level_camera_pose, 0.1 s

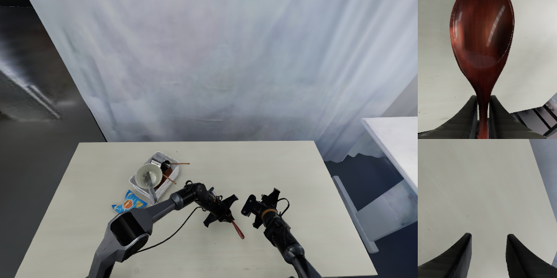R 238 796 371, 7 67 73, 45 -68 58, 30. L 113 856 321, 61 78 -13, 72 -48 50, 8. Camera 955, 2 75 66, 100 -3 0
R560699343507567573545432558030 L528714330561578487572452550008

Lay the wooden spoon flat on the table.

R564698345506571570550437560030 L534718327563576484576445534000
